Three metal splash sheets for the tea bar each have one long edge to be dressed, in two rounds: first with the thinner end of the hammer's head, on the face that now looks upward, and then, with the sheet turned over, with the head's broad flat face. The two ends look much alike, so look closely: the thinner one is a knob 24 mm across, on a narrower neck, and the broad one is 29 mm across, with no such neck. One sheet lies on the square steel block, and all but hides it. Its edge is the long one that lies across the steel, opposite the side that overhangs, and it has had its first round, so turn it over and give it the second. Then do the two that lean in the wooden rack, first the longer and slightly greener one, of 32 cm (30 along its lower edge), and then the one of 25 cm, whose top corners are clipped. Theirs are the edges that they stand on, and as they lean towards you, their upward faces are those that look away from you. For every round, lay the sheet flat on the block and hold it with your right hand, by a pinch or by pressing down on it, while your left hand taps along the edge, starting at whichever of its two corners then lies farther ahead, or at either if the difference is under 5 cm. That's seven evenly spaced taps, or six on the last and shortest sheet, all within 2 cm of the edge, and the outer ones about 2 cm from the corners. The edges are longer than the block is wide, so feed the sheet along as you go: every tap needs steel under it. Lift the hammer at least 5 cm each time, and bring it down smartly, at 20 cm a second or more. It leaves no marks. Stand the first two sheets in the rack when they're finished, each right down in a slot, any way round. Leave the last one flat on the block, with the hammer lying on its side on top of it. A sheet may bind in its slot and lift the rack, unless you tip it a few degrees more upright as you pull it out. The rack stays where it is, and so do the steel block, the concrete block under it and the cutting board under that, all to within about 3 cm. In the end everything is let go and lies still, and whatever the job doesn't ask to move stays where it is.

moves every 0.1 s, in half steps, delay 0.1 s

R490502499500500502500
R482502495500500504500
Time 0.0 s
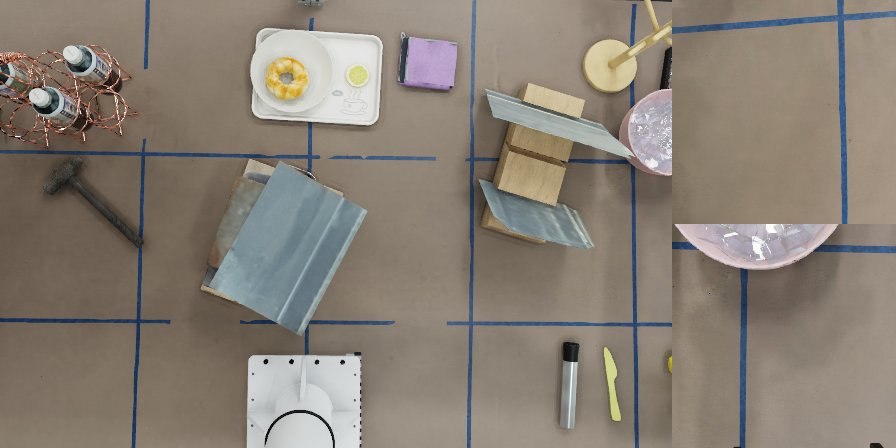C587 R708778256498599488600502504087 L270774261496599488600503492087

R429504481501500514500
R380506468500500526500
R310502447497498540500 L502500500
R255494428494498553500 L506502502
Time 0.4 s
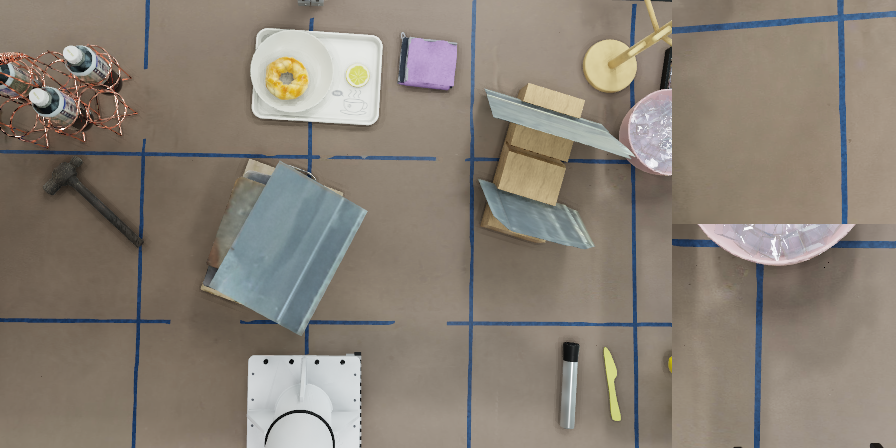C587 R701778254493599488600507504087 L270774261496599488600503492087

R217478409488496561500 L522506507504494502500
R194462396482496567500 L541510511508490503500
R188442389477496572500 L573518519514480505500
R186424385473496572500 L600526525520474507500
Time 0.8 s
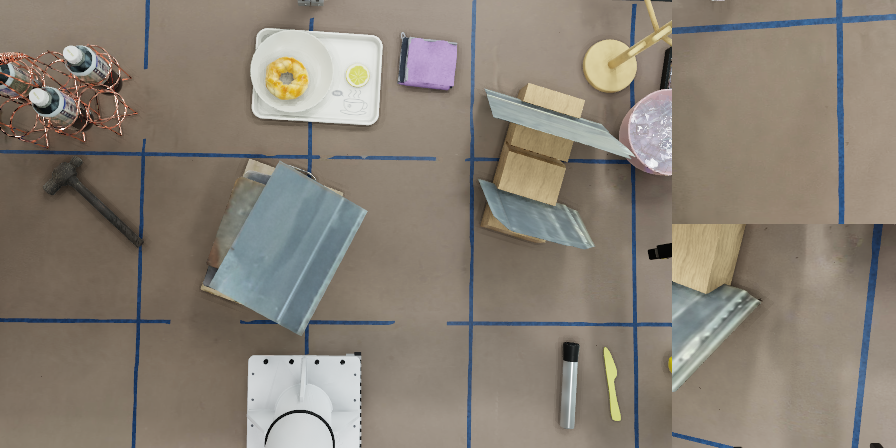C587 R670777245470594484595531505087 L272774262496599489600504495087

R194406384471498572500 L629534533525466508500
R200394388467498572500 L651540538529460510500
R210380395465500573500 L667544541533458510500
R221372403465500571500 L677546544535454510500
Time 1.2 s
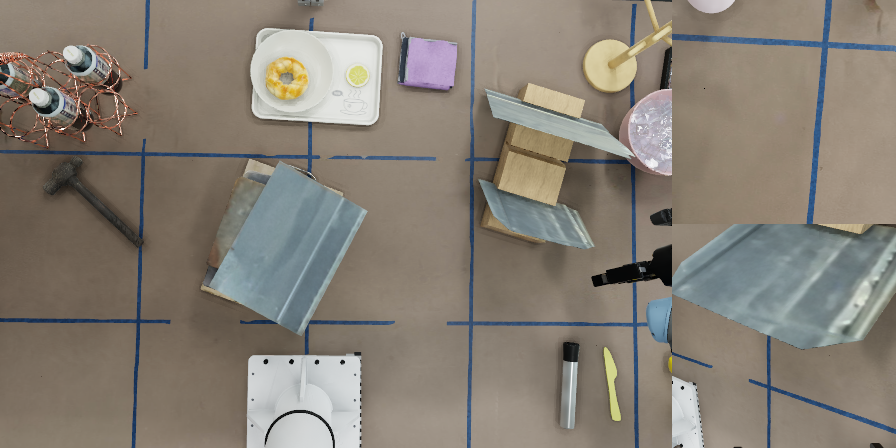C587 R628765230441576472579561499087 L288779266492600499599508510087

R234366416465504569500 L683546544537454510461
R243362429465506569500 L685546546537454510461
R256364446466512564500 L685546546537454510461
R263368462468516562500 L685548546537452510490
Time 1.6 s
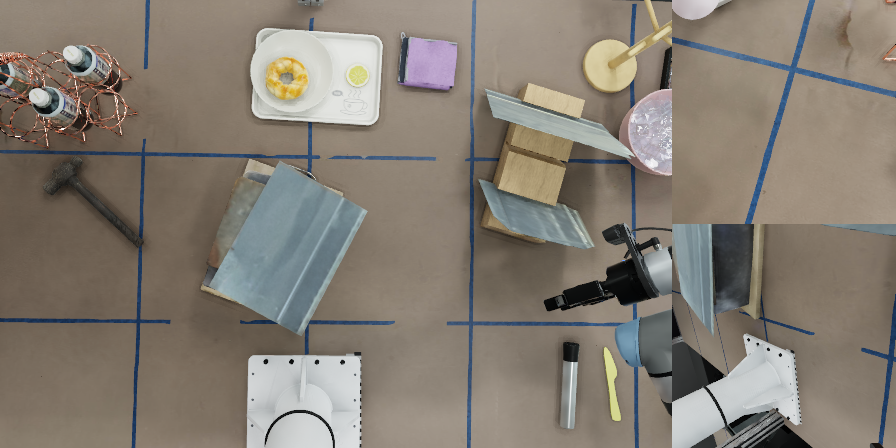C587 R600752221424554464561579489087 L307784271487599510595510528080

R274380481470522558500 L687546545537452510474
R281390495474526554500 L687546545537452510488
R292410512477534546460 L687546545537454510500
R299426526483538539460 L685546544537454512500
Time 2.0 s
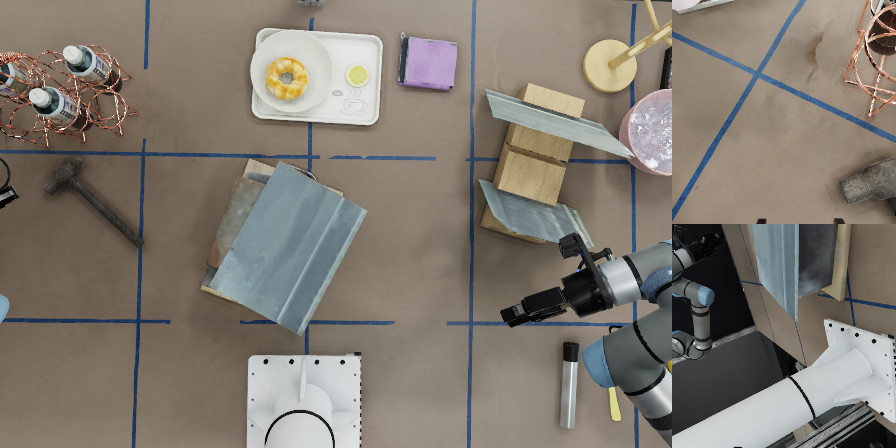C587 R572737218411528465538589474087 L329790277479595521587509548048

R312452537488544529460 L677544542535456510500
R321474544493548520490 L669542539533458510500
R333504547501550508468 L643534532529464508500
R343528549508552497484 L618528526522470507500
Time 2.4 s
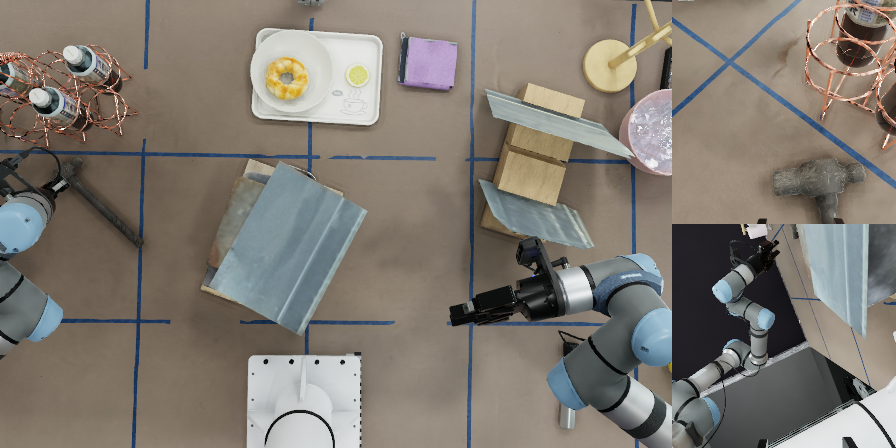C587 R549730221403513480520591464051 L350796282470590530576504564047

R361558543517552483492 L583520518516478505500
R374580537524550470492 L557514512510486503500
R397600523535544456500 L533508508506492502500
R414612510542538443500 L518506505
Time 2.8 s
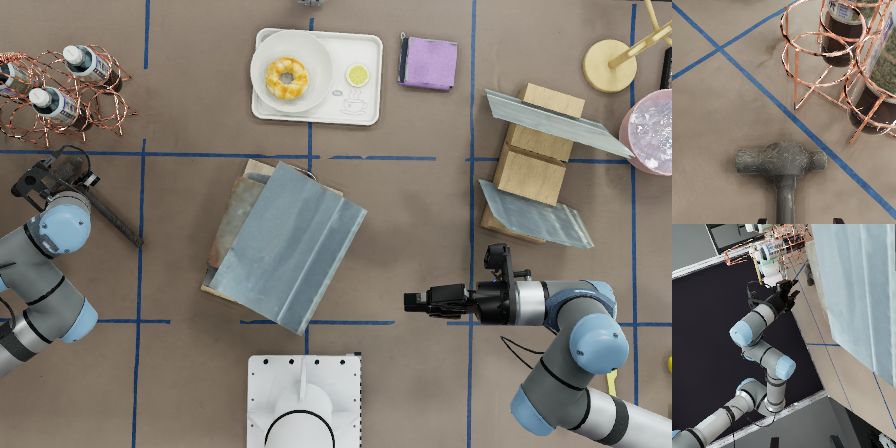C587 R531736227402518502516592464039 L361798284464587533569501572047

R440608496546528437500 L508504501
R461600485546520433500 L504502502
R479574483536510445500
R491552483527506458500
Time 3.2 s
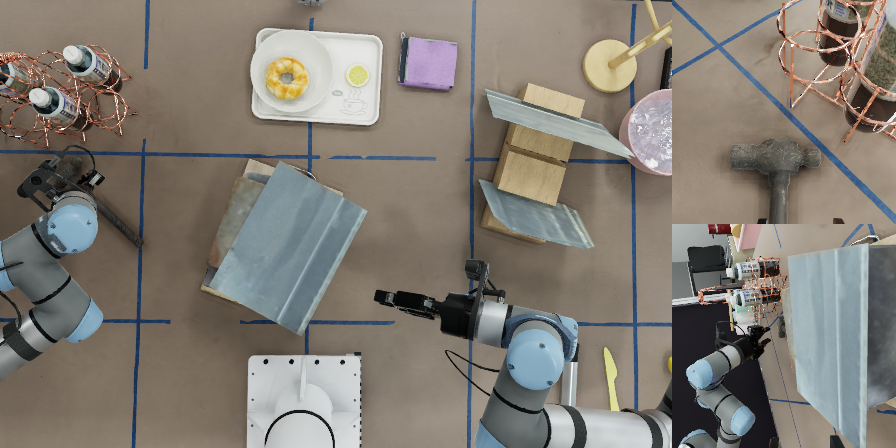C587 R522749228410539520535591477039 L363799285464587534569500573047

R495530488516502473500
R497514492509500485500
R498506496505500492500
hold
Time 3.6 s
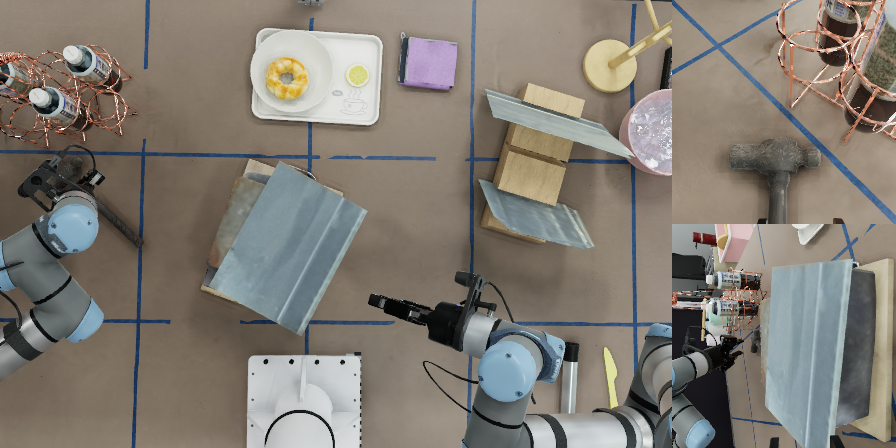C587 R521754226417549525547587484039 L363799285464587534568500573047

hold
hold
hold
hold
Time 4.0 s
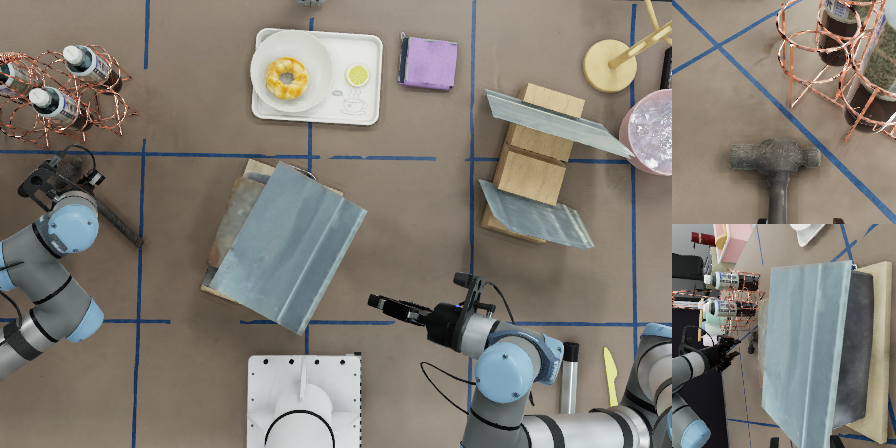C587 R521754226418550526548586485039 L363799285464587534568500573047

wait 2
R498506502500502504500 L492514499
R496512504503502508500 L484528497
R483540513507508522500 L468562498
R473570522514514533500 L454592501
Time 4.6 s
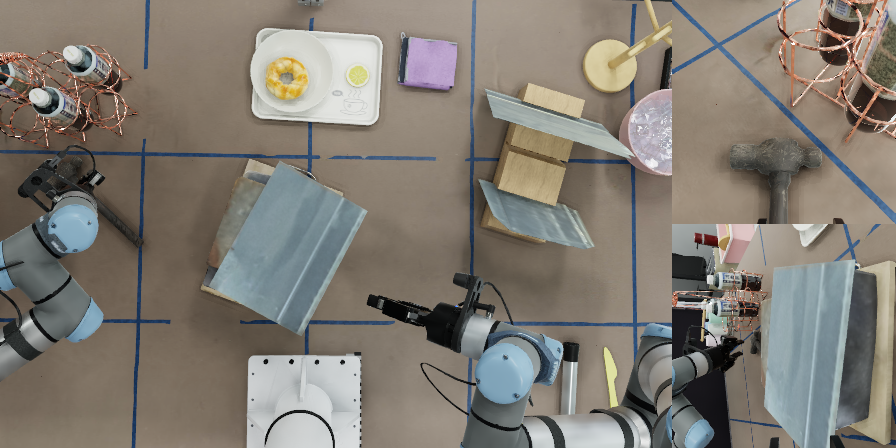C587 R520755226417548527546588485039 L362801285464587534568500573047

R462598531521520549500 L451600509
R454618537524524559500 L451600515
R455628539526526564500 L457592521
R455632539527528566500 L462584525
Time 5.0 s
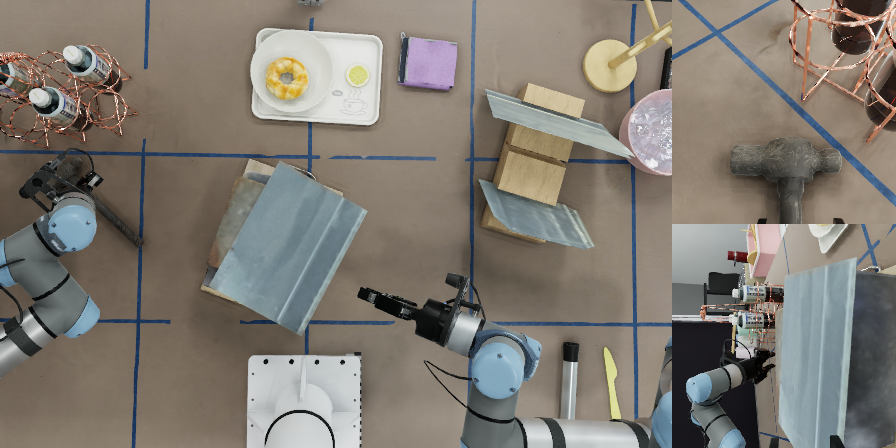C587 R515764230412531536529595490039 L357811286464587534568500573047

R456610537522524555500 L470570524
R454588537517520543500 L475558522
R448558538510512527500 L485540515
R439534540507508518500 L491524511
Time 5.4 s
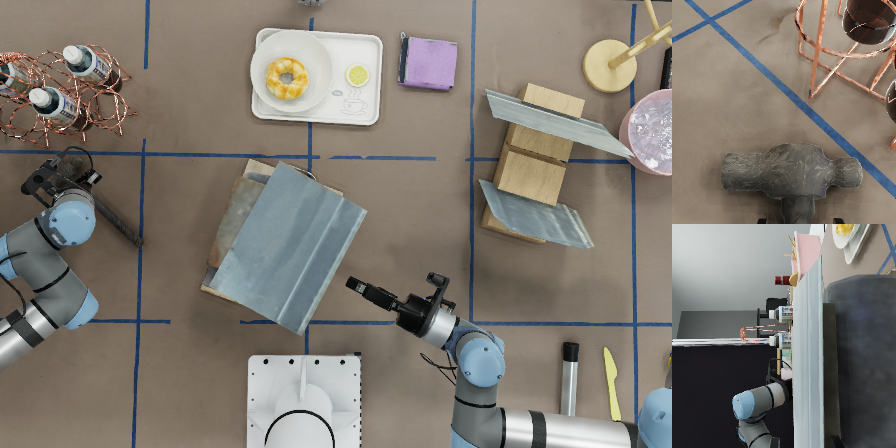C587 R508779235412504547503600498039 L352821288464587534568500573047

R431520541503504510500 L496514506
R427510545 L498506504
R431504545
R435502540
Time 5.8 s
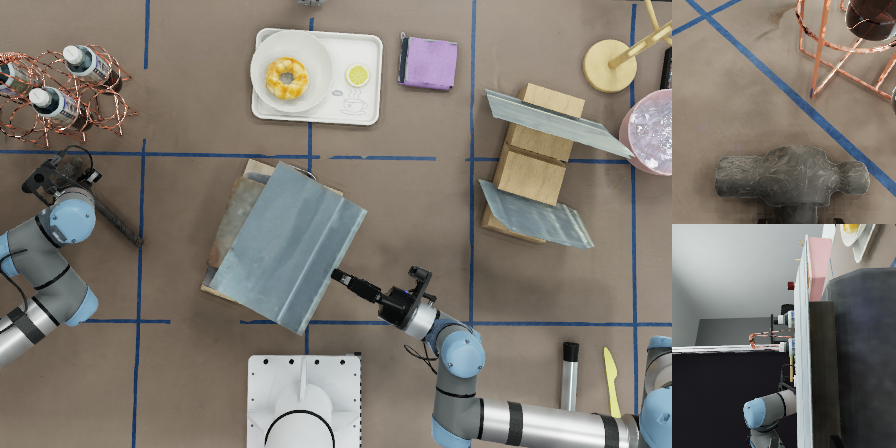C587 R500781240413499549499600500039 L352823289464587534568500573047

R450502531
R466502524
R481502515
R491502511
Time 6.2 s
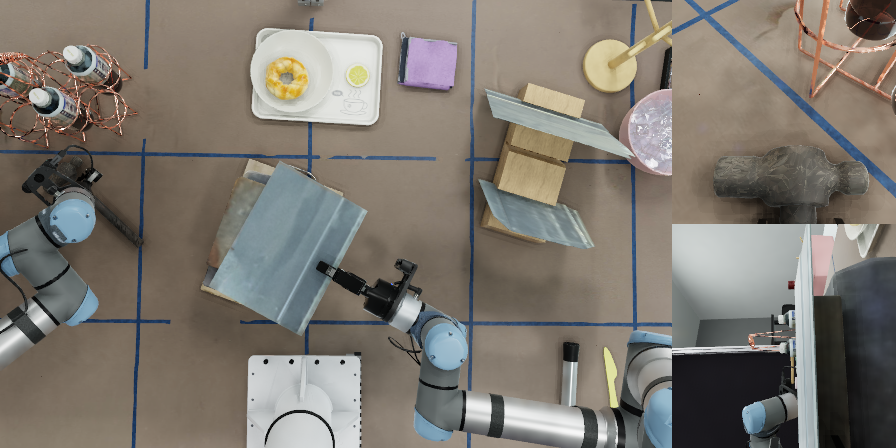C587 R494781243413499549499600500039 L352823289464587534569500573047

R496502506
R498502506
R500502504
R502502504
